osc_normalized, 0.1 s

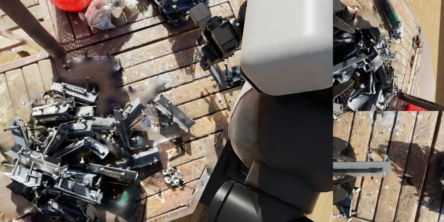R 183 -163 107, -2 -4 -100, -54 -84 4, 30. L 376 453 208, 76 -28 -58, -35 -94 0, 92. Camera 171 210 1165, 7 -15 -99, -90 -45 0

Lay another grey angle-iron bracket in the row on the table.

[0.018, 0.074, -0.019, -0.004, 0.001, 0.104, 1.00, 0.000, 0.000, 0.000, 0.000, 0.000, 0.000, -1.00]
